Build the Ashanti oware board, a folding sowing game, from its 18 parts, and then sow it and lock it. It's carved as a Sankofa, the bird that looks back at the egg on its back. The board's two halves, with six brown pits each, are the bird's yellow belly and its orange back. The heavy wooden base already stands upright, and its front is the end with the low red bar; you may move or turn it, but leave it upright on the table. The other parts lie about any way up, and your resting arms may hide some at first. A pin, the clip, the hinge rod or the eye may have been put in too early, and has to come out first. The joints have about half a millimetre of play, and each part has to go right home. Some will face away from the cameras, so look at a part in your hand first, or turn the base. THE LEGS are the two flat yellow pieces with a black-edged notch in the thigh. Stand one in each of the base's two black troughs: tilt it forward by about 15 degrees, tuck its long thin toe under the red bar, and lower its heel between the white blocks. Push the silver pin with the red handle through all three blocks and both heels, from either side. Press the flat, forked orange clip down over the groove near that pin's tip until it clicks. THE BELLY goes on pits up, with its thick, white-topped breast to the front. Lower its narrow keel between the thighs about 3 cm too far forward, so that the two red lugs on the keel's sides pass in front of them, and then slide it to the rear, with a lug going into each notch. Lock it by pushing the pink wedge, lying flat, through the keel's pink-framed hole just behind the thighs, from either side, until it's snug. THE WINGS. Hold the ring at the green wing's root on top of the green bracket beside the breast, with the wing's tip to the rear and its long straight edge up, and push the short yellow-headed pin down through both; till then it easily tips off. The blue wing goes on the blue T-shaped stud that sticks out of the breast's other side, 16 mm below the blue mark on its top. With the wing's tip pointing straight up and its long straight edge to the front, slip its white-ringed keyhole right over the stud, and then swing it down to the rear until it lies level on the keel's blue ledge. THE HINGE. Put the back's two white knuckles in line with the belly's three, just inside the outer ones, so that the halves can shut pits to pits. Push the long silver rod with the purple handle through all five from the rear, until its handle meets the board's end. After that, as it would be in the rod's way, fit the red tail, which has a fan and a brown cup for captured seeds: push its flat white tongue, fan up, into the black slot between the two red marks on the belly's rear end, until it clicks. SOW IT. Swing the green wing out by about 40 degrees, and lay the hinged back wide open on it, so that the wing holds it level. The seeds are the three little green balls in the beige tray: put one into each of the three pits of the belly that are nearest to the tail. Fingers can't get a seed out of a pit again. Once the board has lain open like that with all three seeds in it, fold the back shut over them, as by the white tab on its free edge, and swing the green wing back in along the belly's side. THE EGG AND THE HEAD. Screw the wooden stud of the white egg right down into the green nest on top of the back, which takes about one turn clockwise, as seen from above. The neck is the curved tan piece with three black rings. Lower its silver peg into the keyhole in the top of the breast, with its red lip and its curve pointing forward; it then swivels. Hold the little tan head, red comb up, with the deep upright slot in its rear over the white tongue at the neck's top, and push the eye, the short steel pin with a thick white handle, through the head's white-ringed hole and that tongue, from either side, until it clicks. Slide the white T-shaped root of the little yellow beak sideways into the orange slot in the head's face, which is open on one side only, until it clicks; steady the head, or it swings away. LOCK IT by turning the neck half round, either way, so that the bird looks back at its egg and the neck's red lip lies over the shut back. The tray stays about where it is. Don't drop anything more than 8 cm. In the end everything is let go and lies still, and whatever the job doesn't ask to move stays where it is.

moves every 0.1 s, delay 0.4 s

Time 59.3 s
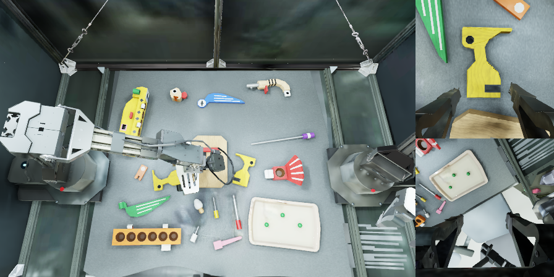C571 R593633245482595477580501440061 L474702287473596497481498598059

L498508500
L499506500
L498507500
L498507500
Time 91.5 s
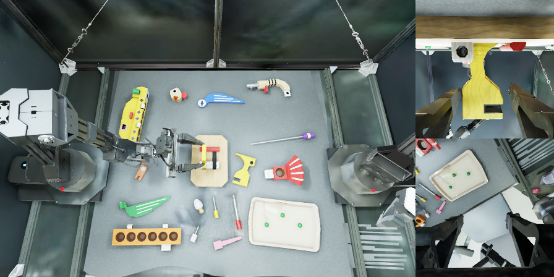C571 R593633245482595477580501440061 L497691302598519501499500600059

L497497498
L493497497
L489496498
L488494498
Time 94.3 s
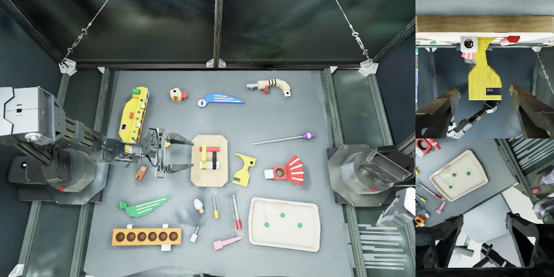C571 R593633245482595477580501440061 L489687301599517500500500600060

R478495498504499501500 L508463480494511492500
R476499498504499501500 L510465481495510492500
R472504500504499500473 L509464481496511492500
R468508501505498500473 L509462478495512492500
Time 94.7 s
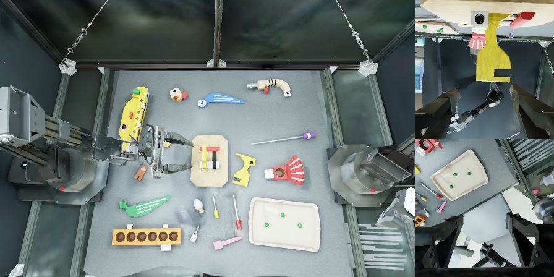C571 R591631245482596478581502441061 L489678297599512492507506600060

R466510502505498500484 L508462476495513492500
R465513504504498500500 L506463476496513492500
R465515507504498500500 L504463474496514493500
R464516509504498501500 L504463473496514493500
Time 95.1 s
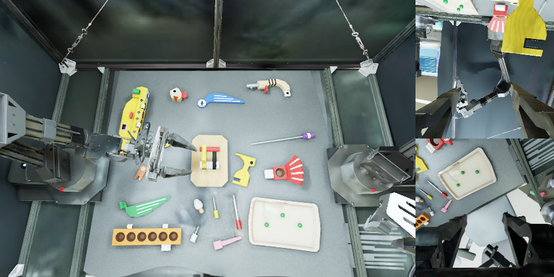C571 R581633245483597484582505443036 L491666289598503479521512597060

R466517511504498500500 L501465472497515494500
R467518512504498499500 L499465471498516494500
R468519513503498499500 L498466472498516495500
R469520516503498500500 L496468472498516496500
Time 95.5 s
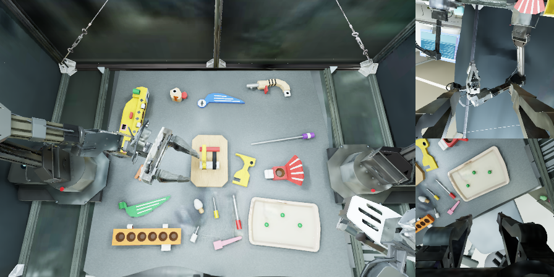C571 R569640247484598490583508445035 L492655282593494465536515592060

R471520518503498499500 L494469472499516497500
R473521519503498499500 L493470472499516497500
R475524521503498498500 L491471472500517498500
R477525522503498498500 L489472471501518499500
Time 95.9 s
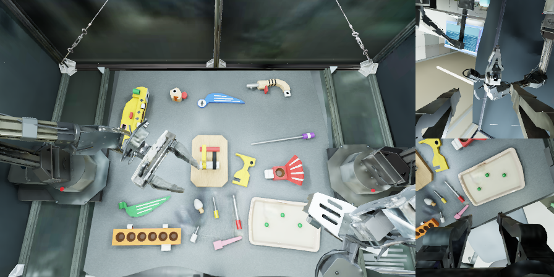C571 R557647252486599494585509448035 L490645273585489448553517583060

R482522520502498498500 L489475475501516499500
R484522520502498498500 L486476474503517501500
R484523522502498497500 L481476471504519502500
R489516516 L487481479503514501500
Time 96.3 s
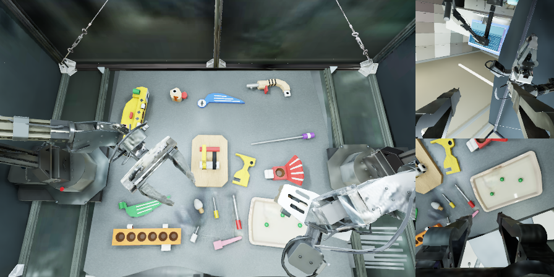C571 R547656258489599498587509451035 L486637263573488433568517571060

R492515515 L485484480505514503500
R493516515501498499500 L481485479506516505500
R493516516 L475484478509518507500
R494514515501499498500 L474487480511518508500
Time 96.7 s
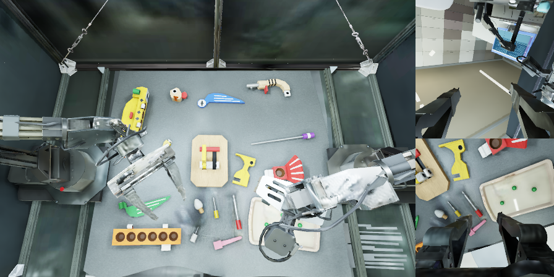C571 R541663265492600500588507453035 L480631255559493420580517557060

R496510511 L475491485513515510500
R498506509 L476494489514513511500
R500502505 L477497494516510511500
R502500503 L479498497517508511500
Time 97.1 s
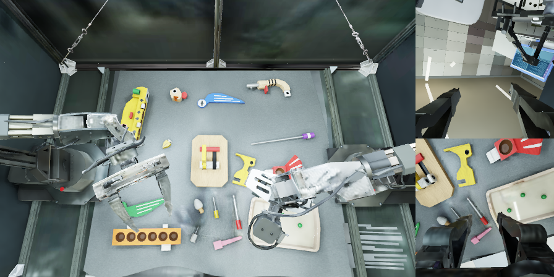C571 R538670271494600501589506454035 L470628248540509409588523541060

R503499501 L481499502517505511500
R503499501 L483500505517503511500
R503499501 L485500510518500511500
R503498501 L487499512518498511500
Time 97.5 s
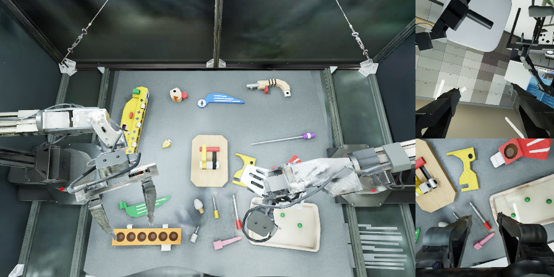C571 R537671272494600501589506454035 L462629246527529408589530535060

R502498500 L490499515518495510500
R501497500 L491498517518494510500
R501498500 L493498519517492509500
R501498500 L494497521517490508500
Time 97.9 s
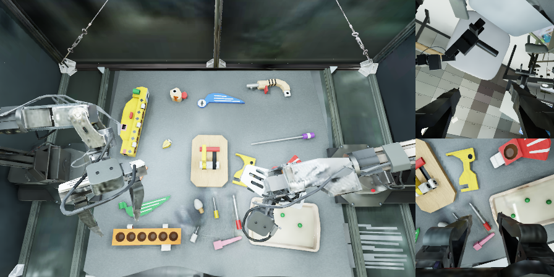C571 R537671272494600501589506454035 L454631250518552417583537542060

L496495522516488507500
L496494523516487506500
L497494524515486505500
L498492524514485504500
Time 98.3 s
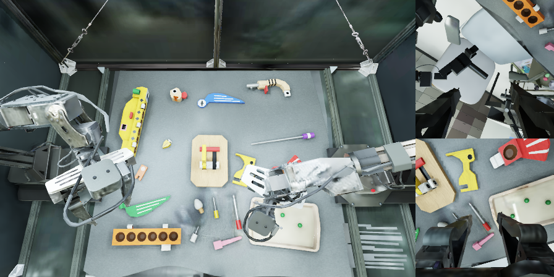C571 R537671272494600501589506454035 L450632257517571432573538558060

L499492525514484504500
L499491525513483503500
L499491525513482502500
L500491526512482501500
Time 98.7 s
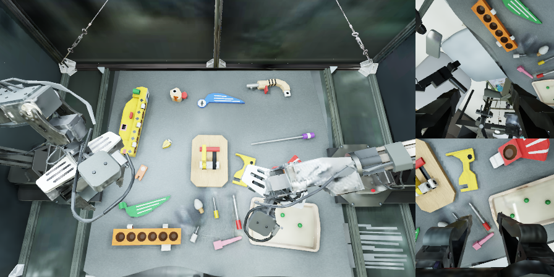C571 R537671272494600501589506454035 L447632266520585451557531576060

L500491526511482500500
L500491526511481500500
L500493524510482499500
L500494522509483498500
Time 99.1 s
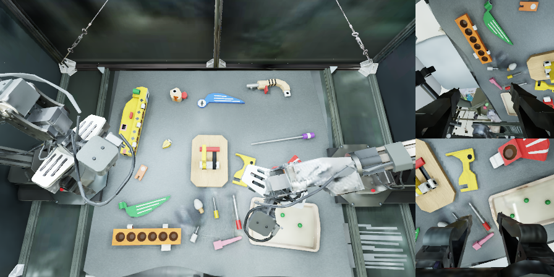C571 R537671272494600501589506454035 L444631275523593470537520591060

L503495514506489498500
L503498511504491498500
L503501510504492498500
L503503509504492498500
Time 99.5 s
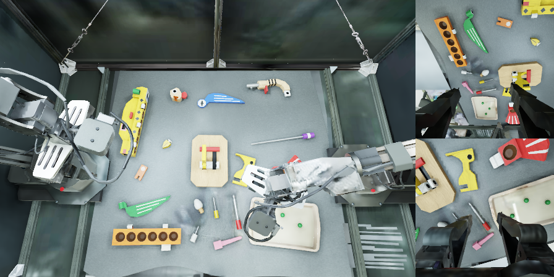C571 R538671272494600501589506454035 L441630284527595488516508598060

L504505506503495499500
L505507503501497499500
L505507502501497499500
L505507502501497499500
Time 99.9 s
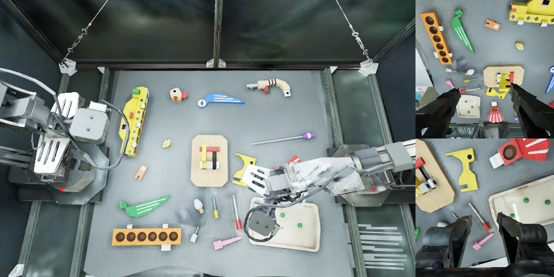C571 R538671272494600501589506454035 L440630288529595495505503600060

L505507502
L505507502501498500500
L506504501
L506502500
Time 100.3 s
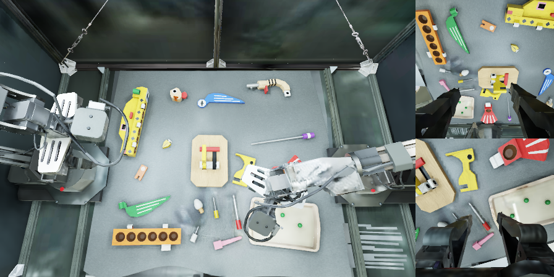C571 R538671272494600501589506454035 L440632289530595498502501600060

L507500499
L507499499
L507499499
L507499499
